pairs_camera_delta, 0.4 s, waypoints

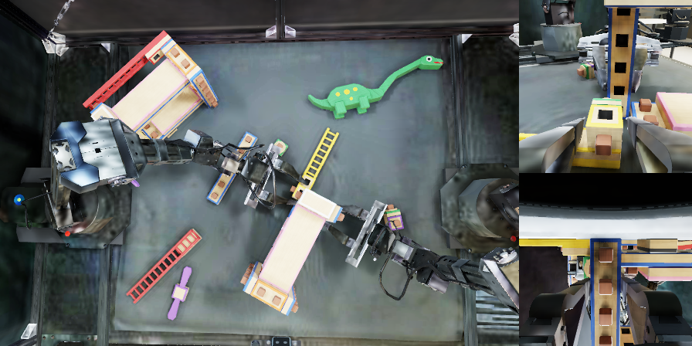R 156 93 796, -86 -44 26, -47 88 -6, 31. L 90 44 812, 91 42 5, -41 91 -8, 39. Camera 862, -6 -10 -99

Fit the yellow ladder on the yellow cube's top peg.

R: position x=+0 y=+0 z=+0 rotation rx=+0.1 ry=+0.0 rz=+0.0 grip=-31 | L: position x=+8 y=+3 z=-9 rotation rx=+1.5 ry=-1.6 rz=+3.8 grip=+1
